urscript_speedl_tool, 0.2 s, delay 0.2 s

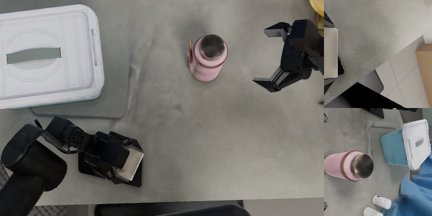R 207 886 281, -76 62 20, 25 0 97, 107. L -76 1046 53, 62 73 -28, -41 -1 -91, 73. Camera 1092, 0 98 18, 100 0 0

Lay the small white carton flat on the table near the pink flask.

speedl(in_tool([0.000, 0.000, 0.000, 0.00, 0.00, 0.00]), a=5) # right
rq_move(0) # right
speedl(in_tool([-0.002, 0.002, 0.008, -0.01, 0.00, 0.02]), a=5) # left
rq_move(177) # left
